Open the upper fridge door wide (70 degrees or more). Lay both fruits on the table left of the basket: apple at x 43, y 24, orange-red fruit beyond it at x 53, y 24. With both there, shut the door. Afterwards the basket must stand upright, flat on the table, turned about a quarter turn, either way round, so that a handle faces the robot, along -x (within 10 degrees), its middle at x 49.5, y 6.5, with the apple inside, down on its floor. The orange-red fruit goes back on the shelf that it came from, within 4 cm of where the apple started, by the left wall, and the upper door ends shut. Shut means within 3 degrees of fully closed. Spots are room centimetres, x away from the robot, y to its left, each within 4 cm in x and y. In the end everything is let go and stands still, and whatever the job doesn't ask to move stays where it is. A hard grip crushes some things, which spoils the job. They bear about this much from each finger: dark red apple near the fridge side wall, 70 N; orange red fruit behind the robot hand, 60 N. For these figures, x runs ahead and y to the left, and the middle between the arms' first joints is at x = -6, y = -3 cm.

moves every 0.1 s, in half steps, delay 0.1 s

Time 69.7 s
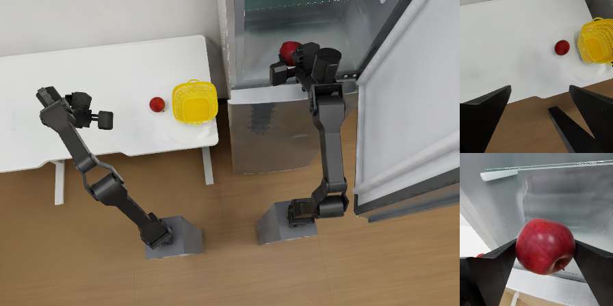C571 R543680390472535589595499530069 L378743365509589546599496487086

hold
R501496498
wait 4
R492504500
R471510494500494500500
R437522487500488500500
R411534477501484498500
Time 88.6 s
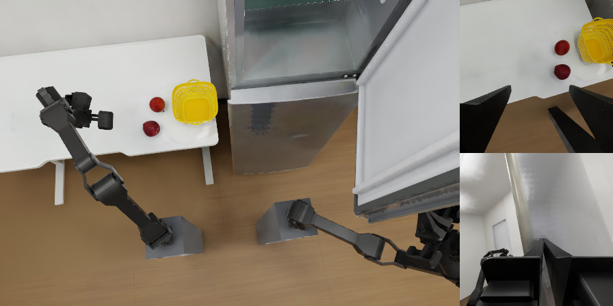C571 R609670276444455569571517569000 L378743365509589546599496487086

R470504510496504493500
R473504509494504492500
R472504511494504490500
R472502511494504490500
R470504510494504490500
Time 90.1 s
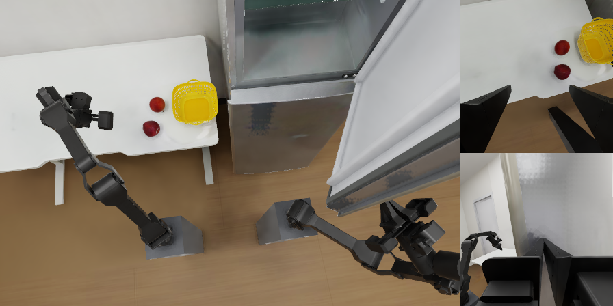C571 R588672283445477580581508558000 L378744365509589546599496487086

R477502508495506495500
R472504511495508495500
R470504510495506495500
R470504510496506493500
R472504511496506493500
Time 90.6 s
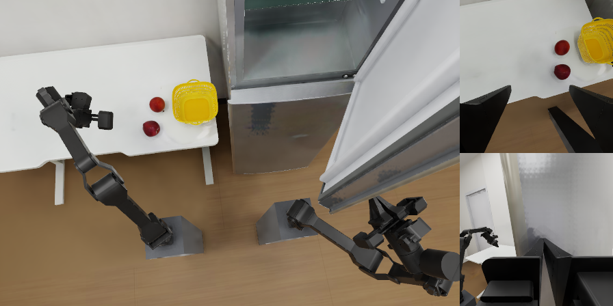C571 R581673285448483584584505554000 L378743365509589546599496487086

R472504511496506493500
R473504509495506495500
R472504511497506495500
R473502513497506495500
R475502516497506495500
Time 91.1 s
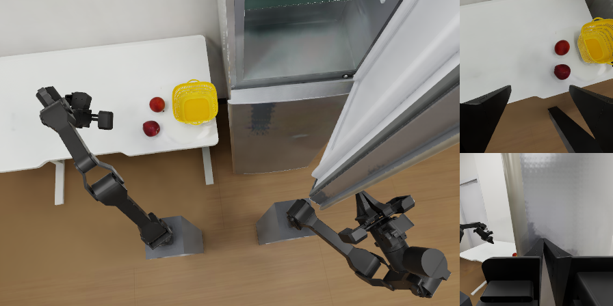C571 R574674288452488587587503549000 L378743365509589546599496487086

R473502515497506497500
R473502513497506497500
R473502513497504497500
R475502514497506497500
R475502516497506497500
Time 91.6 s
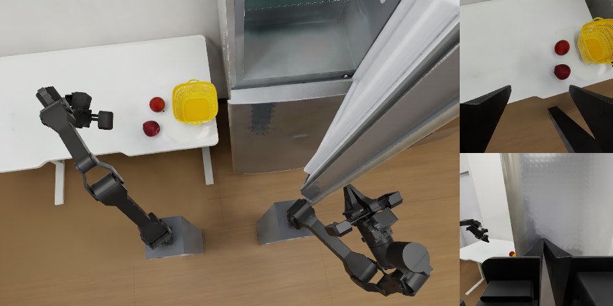C571 R568674291456492589590501544000 L378743365509589546599496487086

R475504516497504497500
R476504518497502497500
R478504521
R476504520499502498500
R476504520497504497500
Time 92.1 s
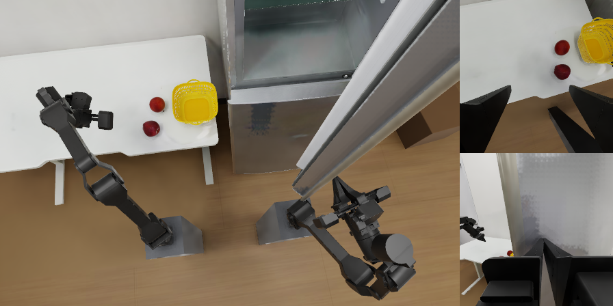C571 R562675295458495591591500542000 L378743365509589546599496487086

R478504519
R478504521497502497500
R478504519
R480504519
R480502521
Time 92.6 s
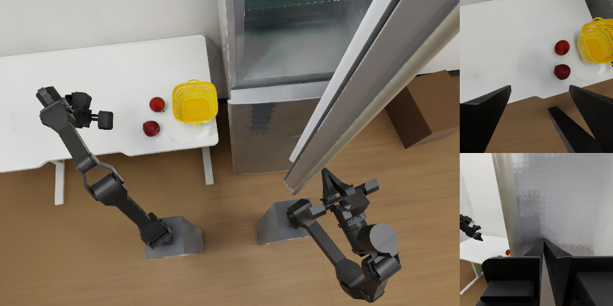C571 R556675300460498592592499540000 L378743365509589546599496487086

R481502524
R481504524498500499500
R481504524
R482504522
R479504523498500499500
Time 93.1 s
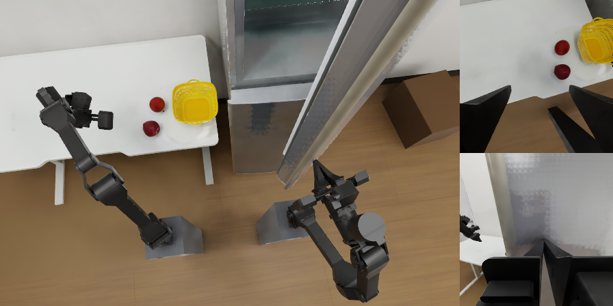C571 R551676306460499592592499540000 L378743365509589546599496487086

R482504522
R483504524
R486504527
R488502528498500499500
R488502528
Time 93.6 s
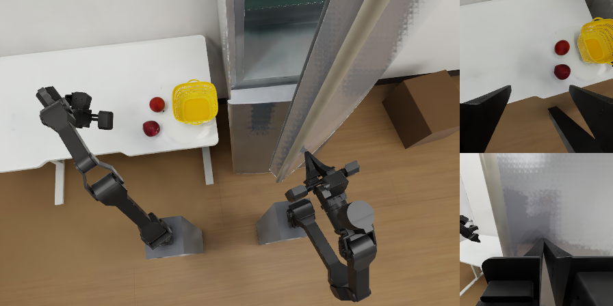C571 R547677312460500592592498540000 L378743365509589546599496487086

R488504528
R488502528
R488502528498498499500
R489504526
R489504526
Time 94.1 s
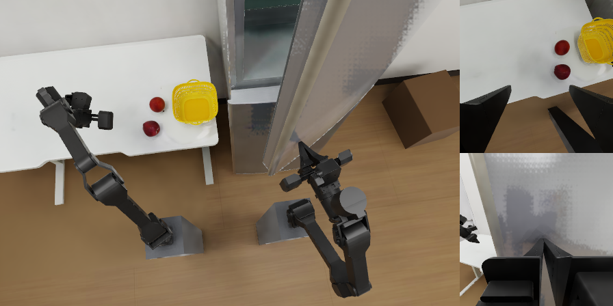C571 R544677319459501591591498541000 L378743365509589546599496487086

R488504528
R488504528
R490504530
R488504528
R486502527498500499500
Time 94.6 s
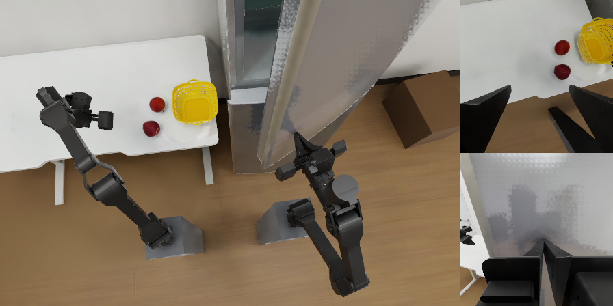C571 R541678326459501591591498541000 L378743365509589546599496487086

R488504528
R491502526
R490502528
R488504528
R488504528
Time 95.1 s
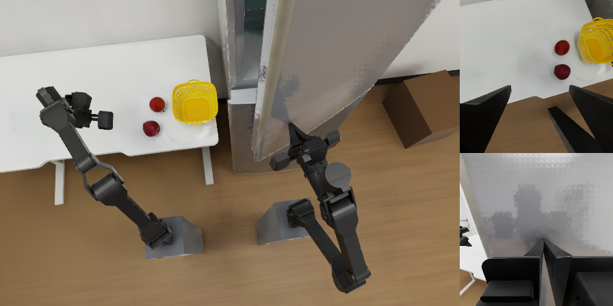C571 R538678332460502592592498540000 L378743365509589546599496487086

R488504528
R488504528498500499500
R488504528
R488502528
R489502526
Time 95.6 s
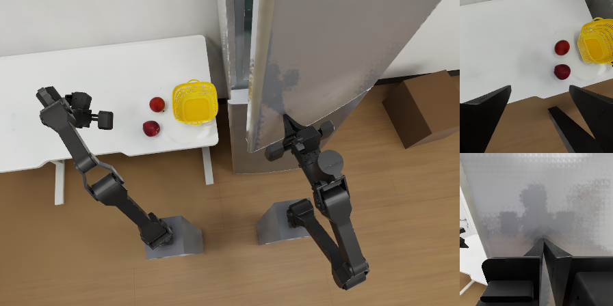C571 R535679339460503591591498540000 L378743365509589546599496487086

R491504526
R490502528
R488506530498500499500
R488504528
R488504528
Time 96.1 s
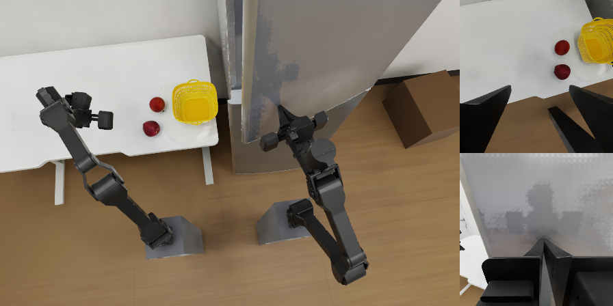C571 R532680346460504591591498540000 L378743365509589546599496487086

R488502528
R489502526
R489502526498500499500
R489502526
R488502528
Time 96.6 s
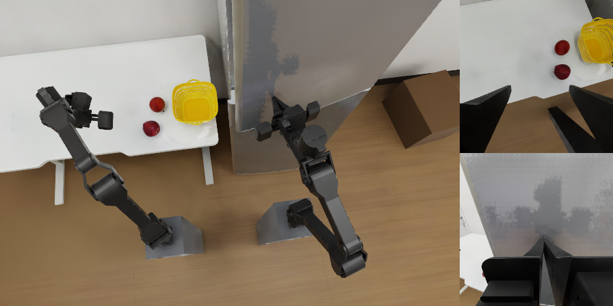C571 R528682354460506591591498541000 L378743365509589546599496487086

R488502528
R490504528
R490504528
R489502526
R487502525
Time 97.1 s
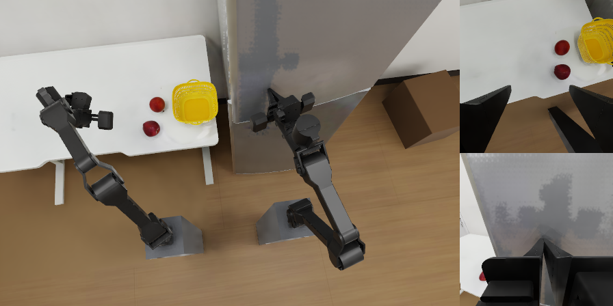C571 R525683361460507591591498540000 L378743365509589546599496487086

R489502526
R488504528498500499500
R488502528
R488502528
R488504528
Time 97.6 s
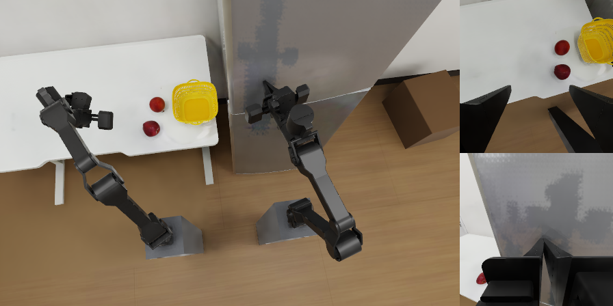C571 R522683368460508591591498540000 L378743365509589546599496487086

R488504528
R488504528
R489504526
R489504526498500499500
R494500515
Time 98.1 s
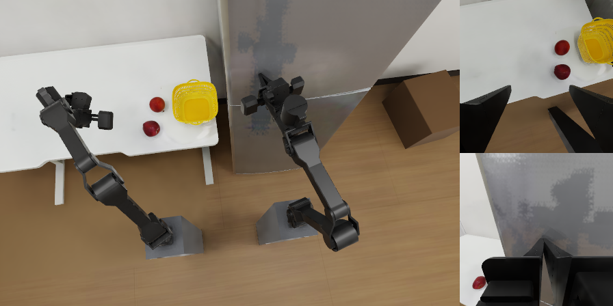C571 R519684375460508591591498540000 L378743365509589546599496487086

R498500506
R516476465
R531448426
R540432407500500500540
R540434407500500500540
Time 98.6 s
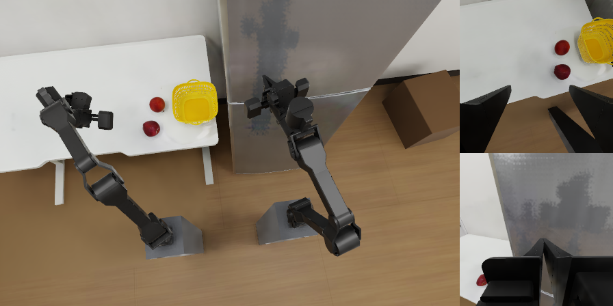C571 R523678367460509591591499541004 L378743365509589546599496487086

R524462444500500500540
R507488481500500500540
R499502502500500500538
R499502502500500500526
hold
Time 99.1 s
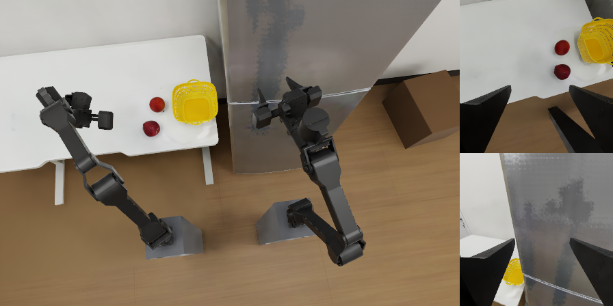C571 R527671358460508591591499541085 L378743365509589546599496487086

hold
hold
hold
L504510507
L523544523496504501500
L547582540494508500500
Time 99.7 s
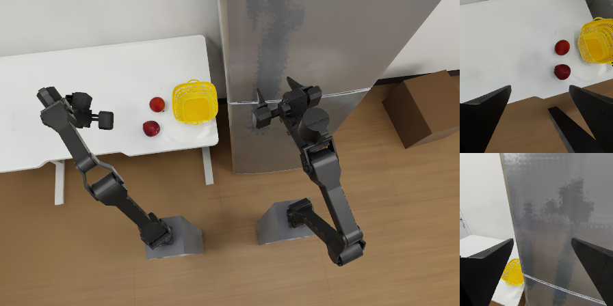C571 R527671358460508591591499541086 L379745366509589545599496487086

L572616547494510500500
L588632541494510500500
L598634529493510502500
L594622513493510502500
L578596503494508500500
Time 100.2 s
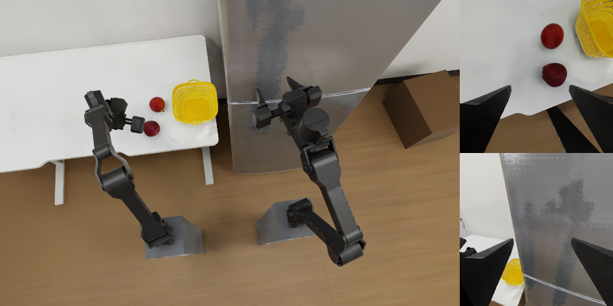C571 R527671358460508591591499541086 L399774374512591539598497478086

L551558497496506501500
L521522498
L504504501
hold
hold
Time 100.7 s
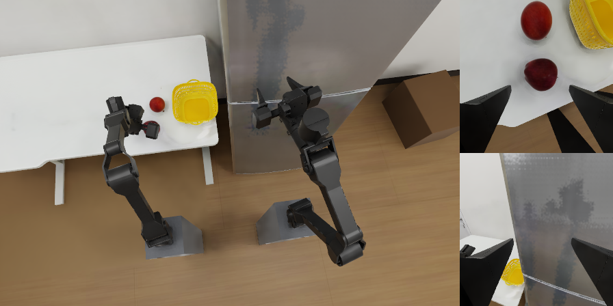C571 R527671358460508591591499541086 L408785373512593536597497475086

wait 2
L503510505
L506520510
L508526510500502500500
L510528509
L509526511500504500500
L504516507
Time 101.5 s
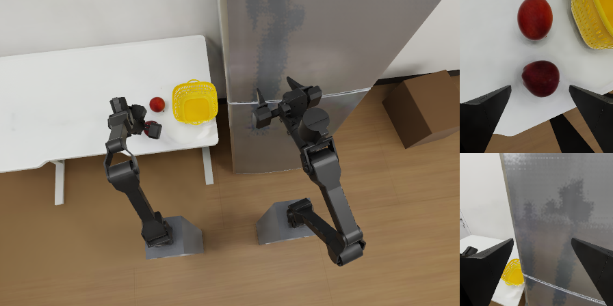C571 R527671358460508591591499541086 L409790376513592536597497474086

L502518507
L504522509
L505528512500502500500
L505528512
L503526513
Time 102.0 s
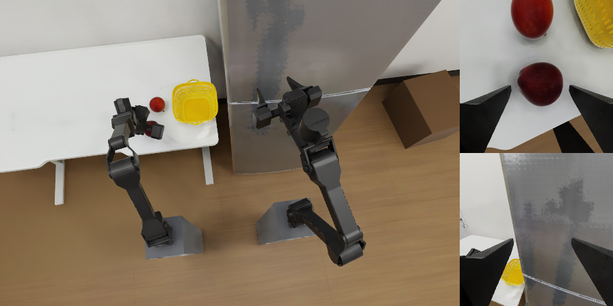C571 R527671358460508591591499541086 L410795378513592536596497472086

L503528513500502500500
L503526513
L500514506500502500495
L501504502500500500495
L502500501500500500491
